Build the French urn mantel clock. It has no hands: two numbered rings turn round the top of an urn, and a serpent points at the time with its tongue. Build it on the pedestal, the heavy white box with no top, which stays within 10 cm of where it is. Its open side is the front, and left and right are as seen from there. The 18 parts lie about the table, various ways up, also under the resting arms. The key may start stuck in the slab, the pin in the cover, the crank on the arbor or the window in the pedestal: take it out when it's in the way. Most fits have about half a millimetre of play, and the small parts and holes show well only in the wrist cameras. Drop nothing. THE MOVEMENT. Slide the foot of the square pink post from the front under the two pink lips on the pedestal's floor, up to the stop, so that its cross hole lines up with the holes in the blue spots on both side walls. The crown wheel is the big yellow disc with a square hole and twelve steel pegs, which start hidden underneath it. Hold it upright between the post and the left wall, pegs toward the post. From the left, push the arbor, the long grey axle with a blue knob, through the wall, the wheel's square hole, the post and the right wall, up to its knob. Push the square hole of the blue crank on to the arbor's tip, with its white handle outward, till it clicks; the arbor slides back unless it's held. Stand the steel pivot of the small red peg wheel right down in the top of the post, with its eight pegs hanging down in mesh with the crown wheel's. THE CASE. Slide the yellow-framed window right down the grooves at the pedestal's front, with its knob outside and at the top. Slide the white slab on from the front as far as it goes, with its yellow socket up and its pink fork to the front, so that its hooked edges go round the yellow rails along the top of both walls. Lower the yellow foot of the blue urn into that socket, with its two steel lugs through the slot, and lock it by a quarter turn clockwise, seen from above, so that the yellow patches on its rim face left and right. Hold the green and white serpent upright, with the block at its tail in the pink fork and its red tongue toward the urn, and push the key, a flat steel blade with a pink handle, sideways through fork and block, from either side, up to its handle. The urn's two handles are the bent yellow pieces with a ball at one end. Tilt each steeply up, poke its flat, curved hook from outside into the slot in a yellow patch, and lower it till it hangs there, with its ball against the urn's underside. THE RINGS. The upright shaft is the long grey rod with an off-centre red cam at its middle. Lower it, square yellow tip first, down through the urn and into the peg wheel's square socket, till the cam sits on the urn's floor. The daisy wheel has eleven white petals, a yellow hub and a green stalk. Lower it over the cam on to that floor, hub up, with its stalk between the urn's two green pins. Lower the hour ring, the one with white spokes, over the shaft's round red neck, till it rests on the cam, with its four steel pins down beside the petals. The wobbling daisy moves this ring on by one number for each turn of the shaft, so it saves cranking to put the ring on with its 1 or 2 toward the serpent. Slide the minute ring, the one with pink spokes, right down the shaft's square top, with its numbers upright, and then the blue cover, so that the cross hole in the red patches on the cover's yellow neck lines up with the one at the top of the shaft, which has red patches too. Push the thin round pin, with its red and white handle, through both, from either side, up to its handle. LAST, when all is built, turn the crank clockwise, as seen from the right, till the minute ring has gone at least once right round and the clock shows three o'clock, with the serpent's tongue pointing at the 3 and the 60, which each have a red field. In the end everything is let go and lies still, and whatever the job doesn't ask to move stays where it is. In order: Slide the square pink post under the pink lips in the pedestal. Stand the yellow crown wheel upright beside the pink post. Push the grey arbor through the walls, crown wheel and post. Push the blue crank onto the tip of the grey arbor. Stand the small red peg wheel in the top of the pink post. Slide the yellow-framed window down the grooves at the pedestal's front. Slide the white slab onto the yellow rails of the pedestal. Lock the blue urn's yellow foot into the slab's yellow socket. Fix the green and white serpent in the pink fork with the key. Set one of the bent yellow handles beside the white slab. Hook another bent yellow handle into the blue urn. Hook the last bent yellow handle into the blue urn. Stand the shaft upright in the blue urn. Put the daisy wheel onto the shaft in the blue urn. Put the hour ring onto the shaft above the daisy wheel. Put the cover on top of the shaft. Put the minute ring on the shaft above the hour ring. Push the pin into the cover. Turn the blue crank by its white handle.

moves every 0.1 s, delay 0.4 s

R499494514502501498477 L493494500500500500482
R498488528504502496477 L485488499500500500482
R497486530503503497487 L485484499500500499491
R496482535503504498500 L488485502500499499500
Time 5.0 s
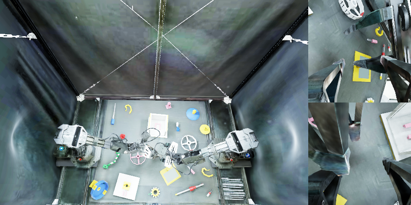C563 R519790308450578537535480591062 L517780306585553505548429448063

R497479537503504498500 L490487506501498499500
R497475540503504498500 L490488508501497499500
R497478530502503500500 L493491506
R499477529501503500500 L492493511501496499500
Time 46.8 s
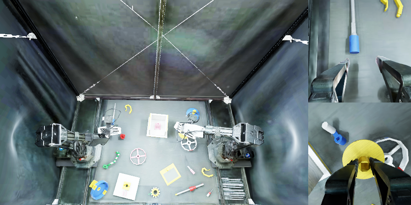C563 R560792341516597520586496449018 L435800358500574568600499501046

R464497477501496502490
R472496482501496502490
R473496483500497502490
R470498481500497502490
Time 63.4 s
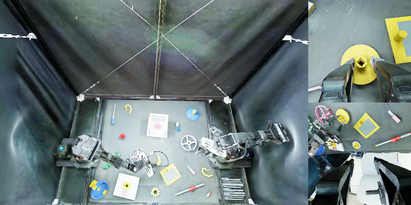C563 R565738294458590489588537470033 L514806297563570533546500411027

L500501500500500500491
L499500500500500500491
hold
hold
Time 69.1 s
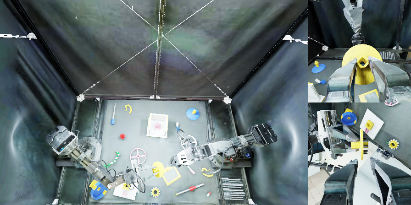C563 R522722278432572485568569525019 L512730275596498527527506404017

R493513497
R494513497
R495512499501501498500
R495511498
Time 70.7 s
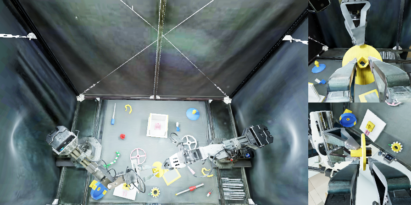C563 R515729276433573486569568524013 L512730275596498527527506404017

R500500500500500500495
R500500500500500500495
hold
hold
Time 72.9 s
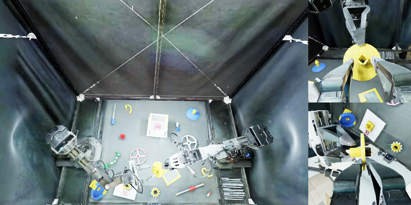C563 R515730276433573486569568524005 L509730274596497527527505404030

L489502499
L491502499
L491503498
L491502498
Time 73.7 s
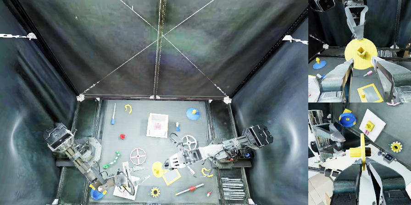C563 R515730276433573486569568524005 L501730272596497527527504404030

L499503501
L499504501
L500502500
hold
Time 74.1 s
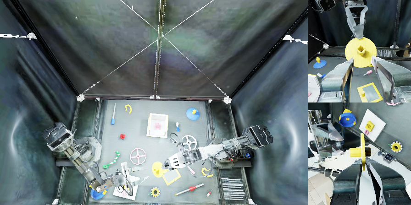C563 R515730276433573486569568524005 L500730272596497527527504404030

hold
hold
R495509510504502497495 L500485498500503496500
R490518520507505494495 L499471496501505493500
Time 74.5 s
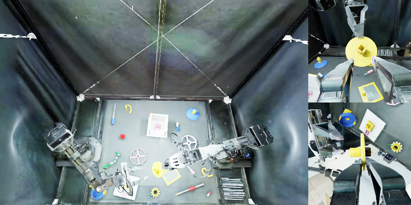C563 R515730276433573486569568524005 L500730272596498527527505404030

R490517521507505495495 L499469497501505492500
R488515525507506495495 L498465498501506491500
R488517529508507494495 L497459498501507490500
R487520533510508493495 L496455499501507489500
R490511524507506496495 L498468501501504492500
R491511524507506496495 L496467502501503491500
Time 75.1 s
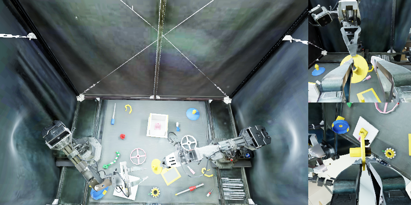C563 R513736281437578493574562526005 L499723270597491522522506403030

R491513528508507495495 L494461502502504490500
R490518534509508493495 L492454503502505488500
R493510525506506496495 L495467503501504491500
R494509526506506496495 L493466504501503491500
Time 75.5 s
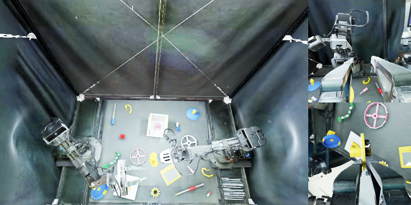C563 R510743290443582505580554526005 L497712269597480513515506401030

R494511529508507495495 L489462503502504490500
R494516535509509493495 L486456504503504488500
R495509526507506495495 L491468504502503492500
R496508527507506496495 L490469505503502492500
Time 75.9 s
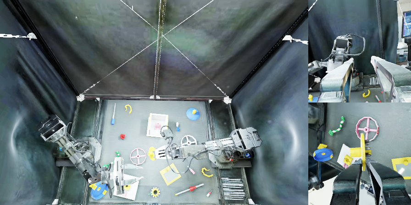C563 R507749298450585516586545524005 L494700268595469507510508401030

R497509531508507495495 L487465505504502490500
R497513537509509493495 L483459506504503488500
R498508528506507495495 L489470505503502491500
R499507528507507496495 L487471505503501492500
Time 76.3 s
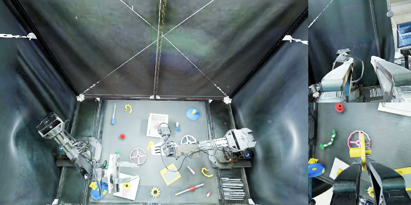C563 R506755307459587527591536522005 L489689269591459501506511401030

R500507530508507495495 L484468505504501491500
R500511536510509494495 L479462506505502488500
R500506528507507496495 L486473505503501492500
R501505528507507496495 L485475506504500492500
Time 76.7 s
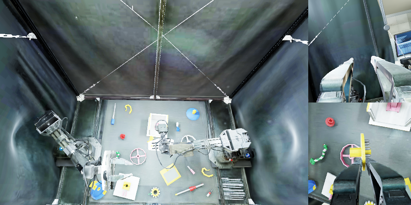C563 R505760316468587537595527517005 L483679269586449495504517401030

R502505530508507495495 L481471506505501491500
R503508536509509493496 L476466507506501489500
R502504527507507496496 L485476506504500492500
R504502528507507496496 L483477506505499492500
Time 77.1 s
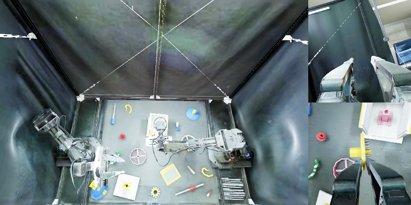C563 R505765326477585547597519512005 L476669271580441490504522403030

R504503530508507495496 L479476506506499491500
R505506536510509494496 L474472508507498489500
R504501528507507497496 L484481506505498493500
R506502527508507496496 L483482506506498493500
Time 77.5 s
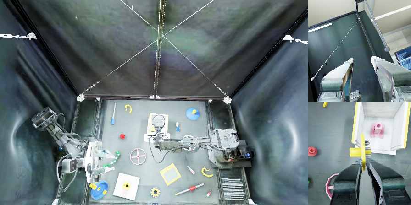C563 R506769335487582555599511506005 L468661272572433484506528404030

R507502530509508495496 L478480507507497491500
R508504534510509494496 L474477508508496490500
R506499526507507496496 L472478508508496490500
R503495515504504499496 L472480508508495490500
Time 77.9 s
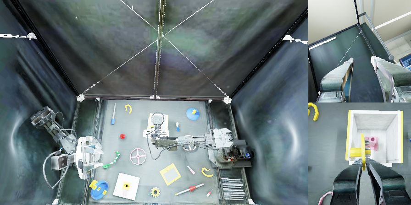C563 R508773344498578563600503500005 L459653274565426480510535407030

R501492507503502501496 L476483507508495491500
R500492504502501502496 L485488504505497495500
R500492503 L489491504504496496500
R500493503 L491493503504497496500
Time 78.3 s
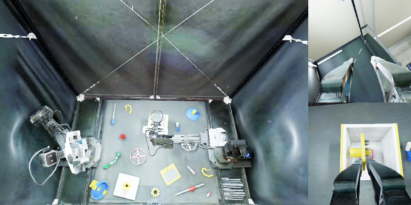C563 R510776352508573568600497493005 L447646277555421474519542411030

R500493502 L491494502504497497500
R500494503 L494494502503497498500
R500494502 L497496501502498499500
R501495502 L498496499502500499500
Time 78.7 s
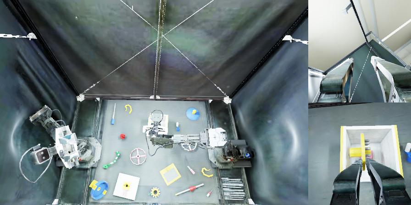C563 R510776352508572569600497492005 L439642280549418471528546416030

R501496501 L498496499502500499500
R500496501 L500496499502499500500
R500497500 L500496500501498500500
L502497499
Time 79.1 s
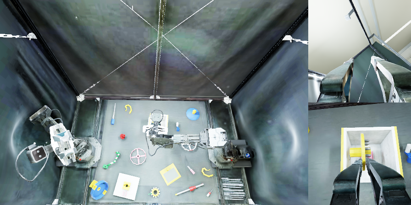C563 R510775353508571570600497492005 L435641281547417470534548419030

L504498497
L505499496
L506499496
L507499496
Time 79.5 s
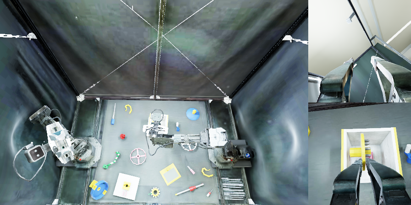C563 R510774353508571570600498491005 L432640282545416469537549422030

L507499497
L506500496
L506501497
L504501498
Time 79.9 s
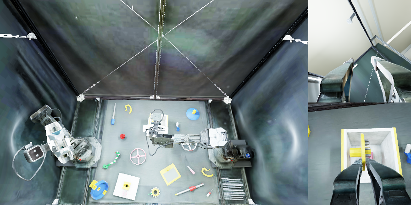C563 R510774353507571570600498491005 L431640282545416469538549421030

hold
hold
hold
hold
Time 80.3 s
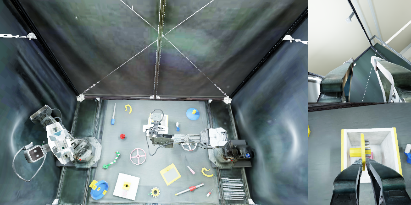C563 R510774353507571570600498491005 L433639281546417469536549421030

hold
R499500500502501499496
R499501500503501499496
R496510501
R495519500
R494522499
R496520498
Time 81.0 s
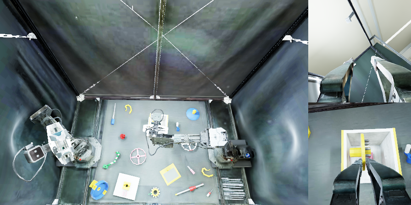C563 R510773353508571570600499490005 L433639281546417469536550421030

R497519498
R498518498
R500517499
R500518498
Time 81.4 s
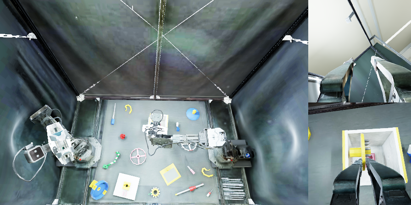C563 R509776354508570571599500489005 L433639281546417469536549421030

R500518498
R500519498
R500516498
R500514498
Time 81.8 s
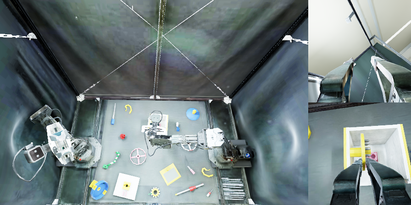C563 R508779354507570571599500489005 L433639281546417469536549421030

R501512498
R501513498
R500511498
R500511498
